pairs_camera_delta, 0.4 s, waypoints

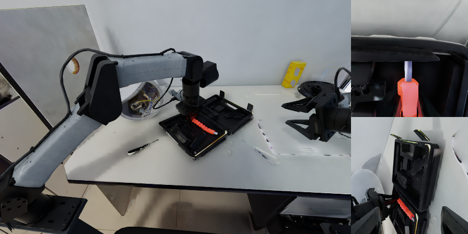R 336 -9 415, -39 -15 91, 43 84 32, 56. L 66 3 591, 9 63 77, 77 -54 34, 16. Camera 413, -6 -77 -64

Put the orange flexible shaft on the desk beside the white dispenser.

R: position x=+0 y=+1 z=+0 rotation rx=-0.7 ry=+0.4 rz=-0.1 grip=-1 | L: position x=-2 y=-44 z=-43 rotation rx=+0.5 ry=-0.2 rz=-0.2 grip=-16
